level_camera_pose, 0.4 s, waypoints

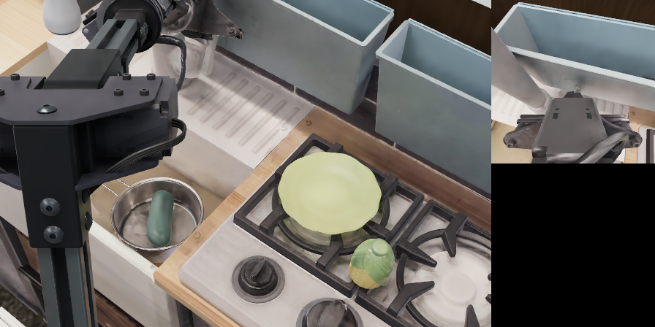R -41 503 577, 25 73 64, 92 1 -38, 0. Camera 594, 0 79 62, 100 0 0
R490626394525573564592501462000

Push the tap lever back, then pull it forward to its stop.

R489627394525573564592501462026
